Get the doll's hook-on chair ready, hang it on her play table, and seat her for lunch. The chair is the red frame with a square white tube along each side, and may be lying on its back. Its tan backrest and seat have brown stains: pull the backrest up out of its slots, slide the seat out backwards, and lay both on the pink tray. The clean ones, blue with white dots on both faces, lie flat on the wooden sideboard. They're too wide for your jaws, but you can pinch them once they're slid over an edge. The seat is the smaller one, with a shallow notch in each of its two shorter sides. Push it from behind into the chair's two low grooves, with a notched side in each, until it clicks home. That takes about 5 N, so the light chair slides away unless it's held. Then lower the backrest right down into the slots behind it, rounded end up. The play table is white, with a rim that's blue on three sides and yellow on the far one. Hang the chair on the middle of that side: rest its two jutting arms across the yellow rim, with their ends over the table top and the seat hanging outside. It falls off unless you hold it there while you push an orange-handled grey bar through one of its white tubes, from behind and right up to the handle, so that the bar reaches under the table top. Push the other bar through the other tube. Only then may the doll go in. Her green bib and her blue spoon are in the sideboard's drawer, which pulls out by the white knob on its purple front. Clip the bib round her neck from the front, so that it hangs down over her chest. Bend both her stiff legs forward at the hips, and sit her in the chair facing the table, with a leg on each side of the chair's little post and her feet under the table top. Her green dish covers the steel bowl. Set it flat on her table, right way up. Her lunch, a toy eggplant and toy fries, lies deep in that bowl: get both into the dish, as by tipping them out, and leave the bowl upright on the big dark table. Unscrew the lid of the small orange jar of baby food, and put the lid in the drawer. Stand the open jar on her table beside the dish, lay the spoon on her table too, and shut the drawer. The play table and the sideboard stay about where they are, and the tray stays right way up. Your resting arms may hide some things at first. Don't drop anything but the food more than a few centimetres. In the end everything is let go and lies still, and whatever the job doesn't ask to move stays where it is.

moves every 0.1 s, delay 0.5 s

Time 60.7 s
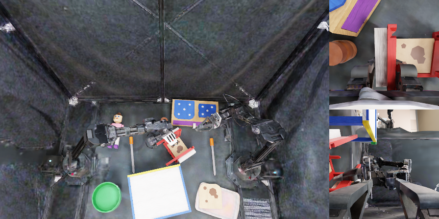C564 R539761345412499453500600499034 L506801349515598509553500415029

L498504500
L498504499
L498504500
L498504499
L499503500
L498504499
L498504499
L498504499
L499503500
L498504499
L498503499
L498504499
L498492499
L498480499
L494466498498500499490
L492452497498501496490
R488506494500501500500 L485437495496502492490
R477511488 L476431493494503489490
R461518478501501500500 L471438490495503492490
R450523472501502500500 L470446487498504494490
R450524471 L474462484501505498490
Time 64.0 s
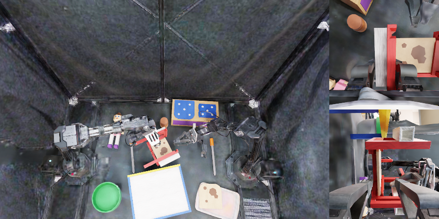C564 R509776331409499458500600497034 L484772341514599507543500410029

R497499500 L501492498
R497498499 L501492498
R498498499 L502490497
R498498499 L502491497
R498498499 L502490497
R498498499 L502490497
R498498499 L502490497
R498498499 L502492498
R498498499 L502495498
R498498499 L502497500
R497497499 L502498500
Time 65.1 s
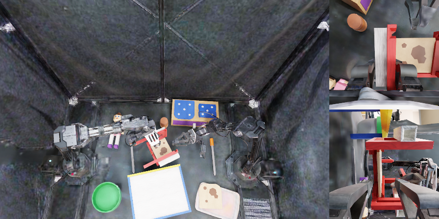C564 R508777330409499458500600497034 L484772341514599507543501410029

R497498499 L501498500
R498498499 L502498500
R498498499 L501498500
R498498499 L502498500
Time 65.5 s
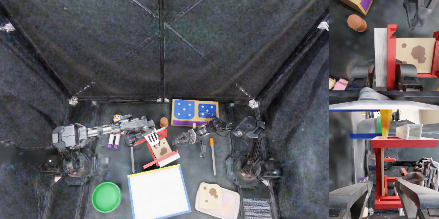C564 R508777330409499458500600497034 L484771340515599507543500410029

R498498498 L501498501
R498498499 L501498501
R498498498 L502497501
R498498499 L502497501
R498498498 L501498500
R491499496501500500500 L502497500
R484499494 L502497501
R479499490 L501498500
R479498490 L502498500
R481497490 L501498500
R482497492 L501498500
R484497493 L501498500
R487497494 L502498501
R492498496 L501498500
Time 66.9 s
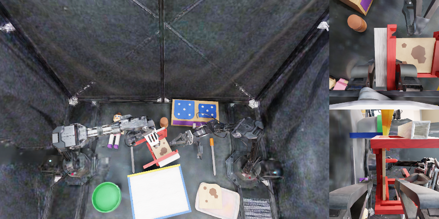C564 R504777329409499459501600497034 L484770340515599507543500410029

R494497498 L502498500
R496496499501499501465 L502499501
R497497498501499500465 L501498500
R497497498501499500480 L502498500
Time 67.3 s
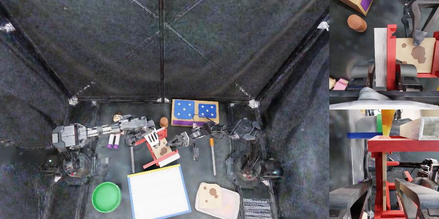C564 R499777326409500459501600497034 L484770340515599507543500410029

R498498497 L502498501
R498497497501499501496 L502498500
R498497497501499501496 L502498500
R498498497 L502498501
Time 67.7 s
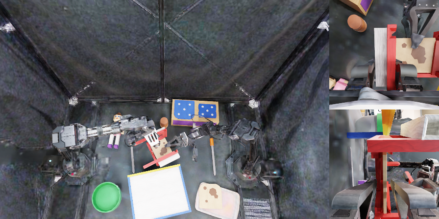C564 R497777326409499459501600497012 L484770340515599507543500410029

R498498497 L502498500
R498498497 L502498501
R498498498 L501498500
R498498497 L502499500
R498498498 L502498501
R498498498 L502498501
R499498500 L502498501
R499498500 L501498501
L501498501
L502498501
R499498501 L502499501
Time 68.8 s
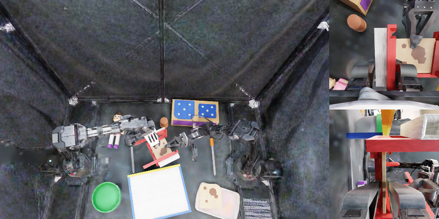C564 R497777326409499459501600498005 L484770340515599507543500410029

L502499501
L502499501
L502499501
R510499505
R520499510 L501498501
R528499514
R532499517
R534500518
R534500517
R534499516
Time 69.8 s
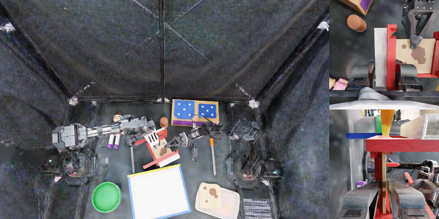C564 R498777326409499458500600498005 L484770340515599507543500410029

R534499515
R532494514
R530489513
R528483510
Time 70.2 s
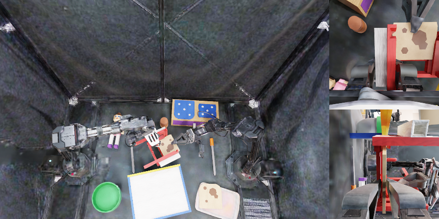C564 R506776330410499457500600498005 L485770340516598508543500410029

R527480507499499499495
R533470486500489498495
R540463465501479498495
R543462451502473498495
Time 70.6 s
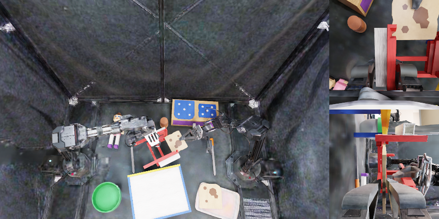C564 R518776336409499458500600499005 L485770340516599507543500410029

R544465448502471497495
R542477447504468498495
R541488446506466498495
R539505443508463499495
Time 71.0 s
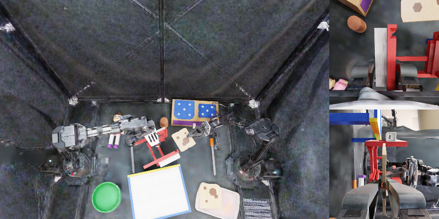C564 R528767335413500451501600499005 L485770340516599507543500410029

R538517442510461500495
R538528441511460500495
R538533440512459499495
R539537440512458499495
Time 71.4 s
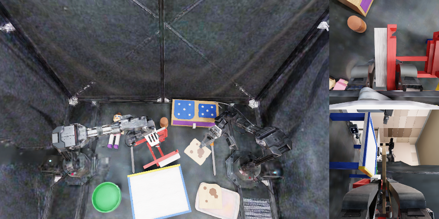C564 R542756316437505423503600504005 L485770340516599507543500410029

R538539441513458499495
R537538444512461499495
R536536447512462499495
R532532455510467499495
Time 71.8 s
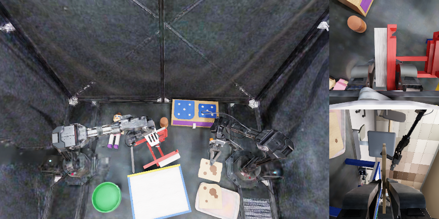C564 R553761298473515405498599516005 L485770340516599507543500410029

R529529460509470499495
R521527471507478499495
R515527478506483499495
R508529488504491499495
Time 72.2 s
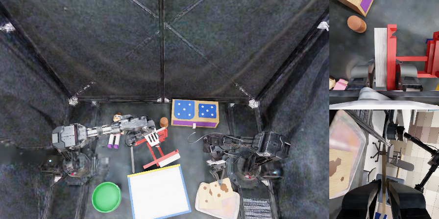C564 R564773276522531408486595529005 L485770340516599507543500410029

R504530494503495499495
R502527498
R502523500
R502518501
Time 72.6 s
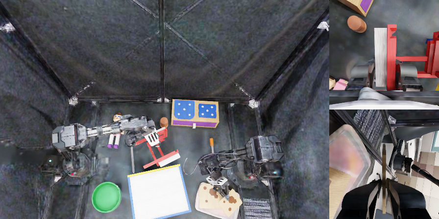C564 R574784260556541428474591531005 L485770340516599507543500410029

R503515501
R504509501
R504505500
R504502500
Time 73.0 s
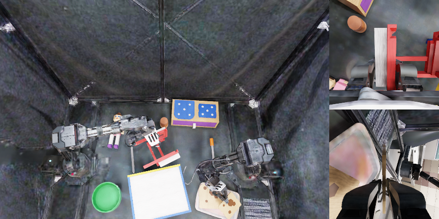C564 R575793257560543433472590532005 L485770340516599507543500410029

R504502501
R504501501
R504501501
R504501501
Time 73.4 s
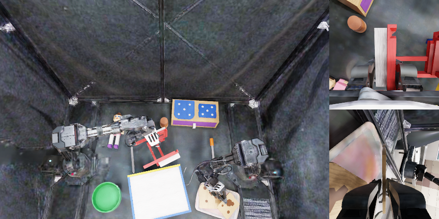C564 R575798257560544433471590533005 L485770340516599507543500410029

R504501501
R505501501
R503501501
R503501500
R503501501
R502501501
R502500501
R502500500
R502501500
R502500501
R503501501
R502501501
hold
R502500501
R502500501
hold
R502500501
R502500501
R502500500500500500535
R502500500500500500535
R501500500499500500526
R500500500500500500507
hold
